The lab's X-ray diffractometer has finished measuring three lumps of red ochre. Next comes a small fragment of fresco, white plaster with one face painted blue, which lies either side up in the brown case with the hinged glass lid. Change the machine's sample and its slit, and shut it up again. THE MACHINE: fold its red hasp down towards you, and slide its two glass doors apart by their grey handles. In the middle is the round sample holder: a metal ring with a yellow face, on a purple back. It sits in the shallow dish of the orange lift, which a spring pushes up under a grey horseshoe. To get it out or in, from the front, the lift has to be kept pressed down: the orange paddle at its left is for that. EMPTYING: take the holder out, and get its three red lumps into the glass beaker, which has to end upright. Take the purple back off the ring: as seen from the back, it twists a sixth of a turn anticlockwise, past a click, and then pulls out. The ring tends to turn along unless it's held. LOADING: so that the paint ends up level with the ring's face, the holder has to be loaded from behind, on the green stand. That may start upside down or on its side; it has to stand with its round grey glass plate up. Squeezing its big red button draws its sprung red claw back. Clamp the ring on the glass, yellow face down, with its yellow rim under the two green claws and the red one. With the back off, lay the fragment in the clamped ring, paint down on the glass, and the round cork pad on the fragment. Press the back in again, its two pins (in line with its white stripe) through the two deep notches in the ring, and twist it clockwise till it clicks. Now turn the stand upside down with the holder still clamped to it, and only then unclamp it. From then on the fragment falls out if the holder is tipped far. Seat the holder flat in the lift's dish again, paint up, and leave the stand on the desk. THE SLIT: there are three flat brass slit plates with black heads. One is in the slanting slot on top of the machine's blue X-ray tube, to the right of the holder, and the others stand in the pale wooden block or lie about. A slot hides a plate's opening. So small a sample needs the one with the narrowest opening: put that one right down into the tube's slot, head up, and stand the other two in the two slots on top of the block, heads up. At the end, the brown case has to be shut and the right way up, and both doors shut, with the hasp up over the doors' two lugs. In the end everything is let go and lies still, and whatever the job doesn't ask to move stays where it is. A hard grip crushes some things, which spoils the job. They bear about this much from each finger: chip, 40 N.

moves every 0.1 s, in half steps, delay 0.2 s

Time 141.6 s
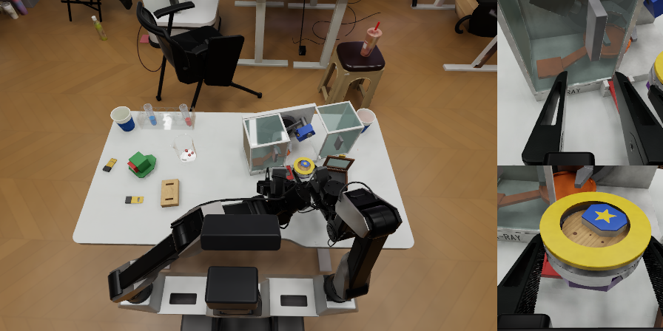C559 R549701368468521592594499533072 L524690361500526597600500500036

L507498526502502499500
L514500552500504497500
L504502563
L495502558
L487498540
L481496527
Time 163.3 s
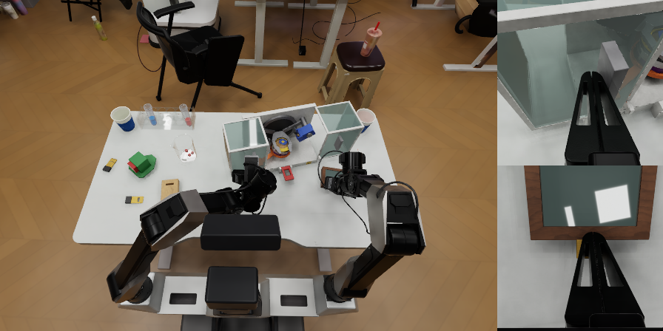C559 R582717359507589544599500484000 L504691370500526597600501499000

R497504497 L501498425500498500500
R497504497 L499500453
R497502497 L503498482
hold
hold
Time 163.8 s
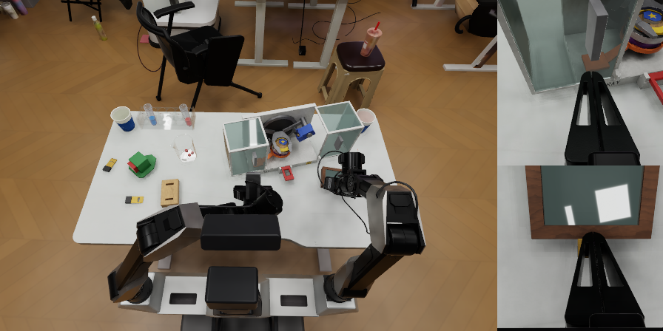C559 R582717358507590544599500484000 L506690356501525597600499499000

hold
R498464501 L448514508472502495514
R497428503502498499500 L398530515445506492508
R471408536525484489514 L360526516435494490507
R446400572550470478509 L358526508437484486500
R419408568557462468512 L361532499440476486507
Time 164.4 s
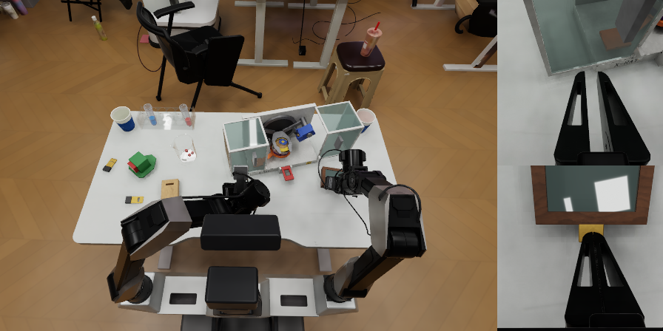C559 R581711358507590543599499486002 L495695357505549587600495497009

R408408559560464466505 L361532497443468486506
R396420551558462465511 L360528498444458485509
R392432552556460464508 L361524499449452484506
R390446557553456469512 L364518502453446480509
R390460562550454475509 L362516501457442479506
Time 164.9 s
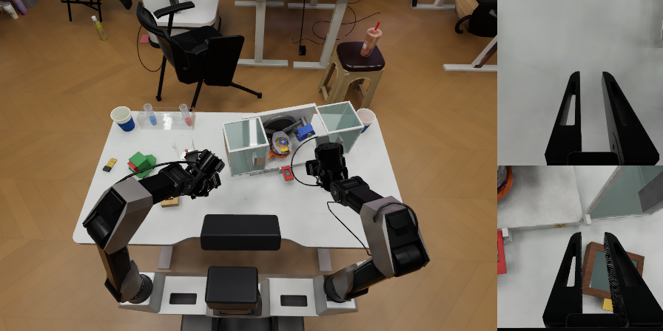C559 R561688374509554583595471508020 L462705356497586551596488526018

R432488559529472485505 L361514499460436476508
R470512553512490495500 L361514497462434475506
R495510534 L363514493465432475509
R499496517 L363514490469428474506
R504490505 L365514483473428473508
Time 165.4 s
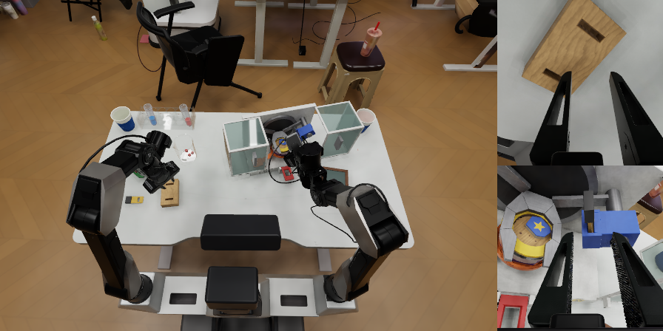C559 R543684387494530595586452521030 L429708354501599515567488574031

R504490505 L364512478476426470506
R504492505 L366512469481426469509
R504492505 L366512463485424471506
R503494503 L417508475491454484500
R501496502 L466502492498482494500
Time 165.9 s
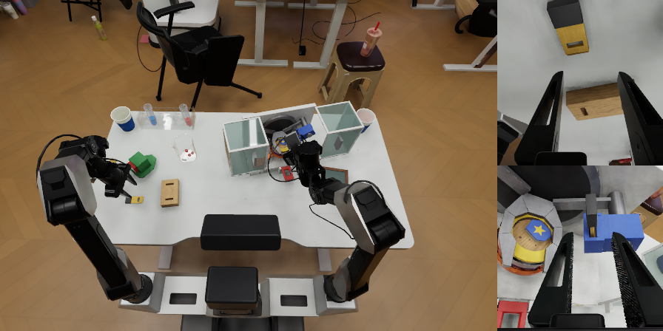C559 R543684388494529595586452520030 L398712348523597501510497599044

hold
L503498503
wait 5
L508520501
L517540498
L520548493
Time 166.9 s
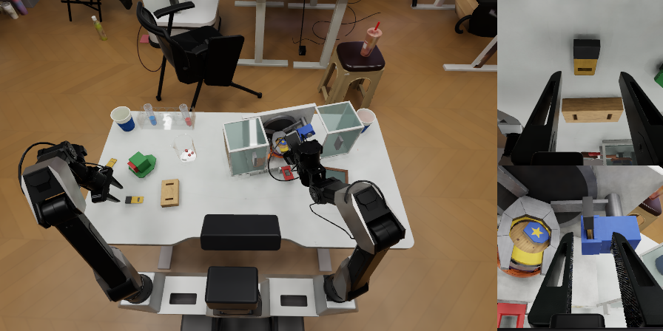C559 R543683388494529596586452520030 L390713346527596502494499600046

L517542493
L514538495
L513538497
L509526495
L503512495
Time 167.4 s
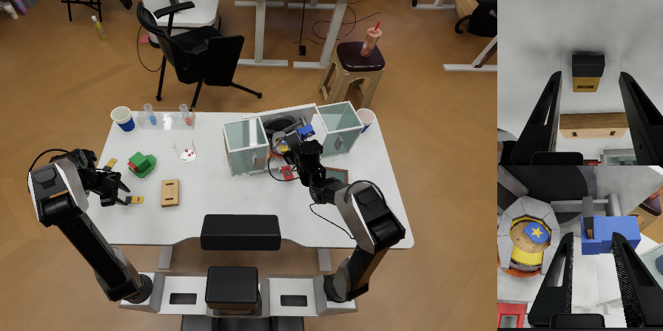C559 R543683388494529596586452520030 L394721346527596503494499600046

L500504497498500501468
L500502497498500501468
L502502499500500500480
L502502499499500498489
L500504497498500501489
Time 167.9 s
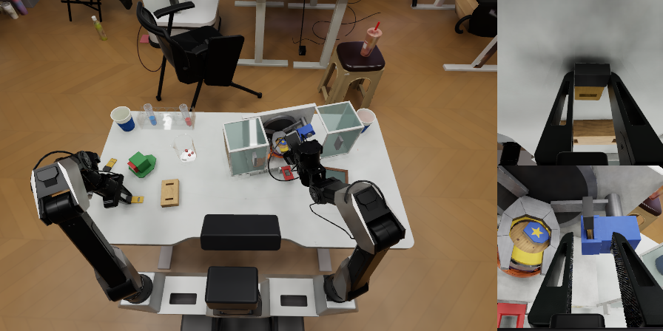C559 R543683388494529596586452520030 L394723346527596502494499600026

L499502498500500500489
hold
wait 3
R500504518
R499510538497498500500
R501514547
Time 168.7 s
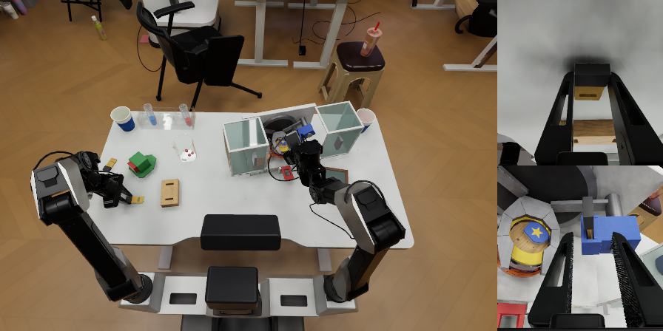C559 R543683388494528596586452520030 L395723346527596502494499600026

R501520544
R500518540
R498518537
R499512523500500500470
R499506508500500500470
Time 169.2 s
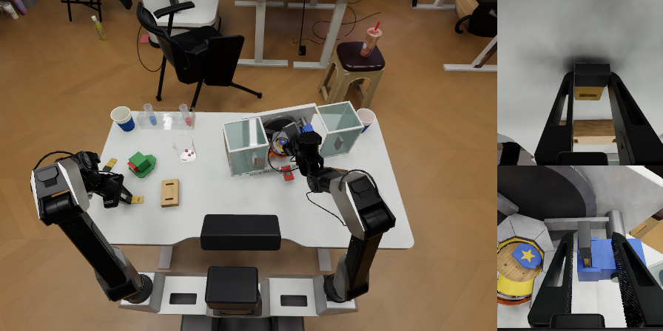C559 R543684398493529596586453521030 L395723346527596502494499600026

R500504503500500500484
R501502502500500500492
R501502502500500500492
R501500502500502500492
hold
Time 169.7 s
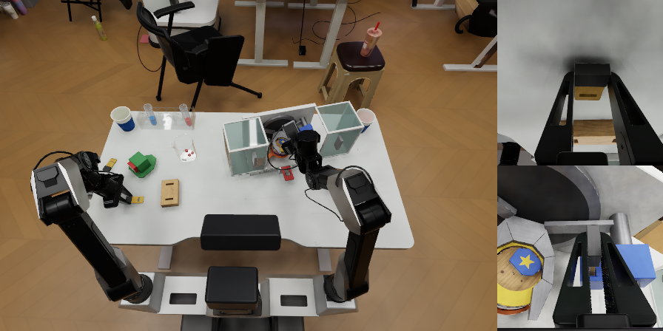C559 R543686400493529595585453521010 L395723346527596502494499600026

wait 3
R490484498 L500472500
R483470496 L500444500
R480460496 L499438520518510514490
R479448494 L496446535535522525490
R482450479 L512448538549532537490
R488456465 L522450531554536546490
R494464439 L541438520556538552490
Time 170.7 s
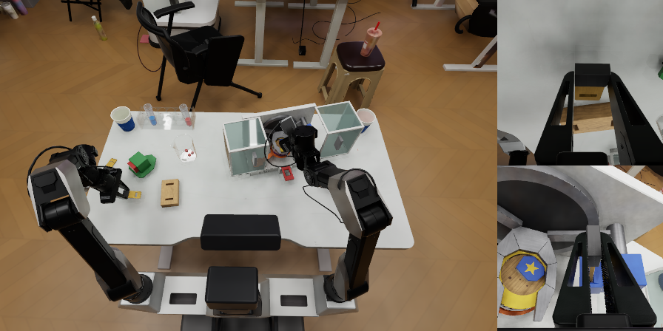C559 R540680399494530595585452521010 L394715349519598511504488599026

R501472422 L550432509556536552490
R501488443 L561438505558540551490
R500498476 L563448506556544549490
R499508496 L569466512551548549490
R500512497 L572476519548550546490
